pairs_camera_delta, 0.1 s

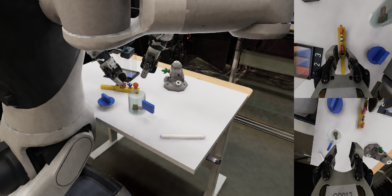R -6 -88 808, -33 74 59, 26 -53 81, 40. L -107 -66 960, 56 77 31, -24 51 -83, 21. Camera 490, 0 -85 -53

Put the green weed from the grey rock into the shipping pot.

R: position x=+15 y=-17 z=+7 rotation rx=+1.1 ry=+1.5 rz=+3.6 grip=+8 | L: position x=-2 y=-8 z=-5 rotation rx=+0.0 ry=+0.1 rz=-0.1 grip=+1
